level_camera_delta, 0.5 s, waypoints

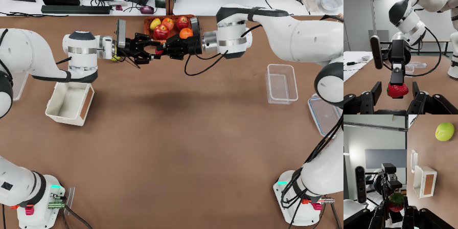R -43 831 657, -98 17 -4, 17 99 0, 28. L -51 831 658, 98 17 4, 4 -1 -100, 61. Camera 1145, 0 91 41, 100 0 0

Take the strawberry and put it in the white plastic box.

R500500500501499499472 L503501501500500500452
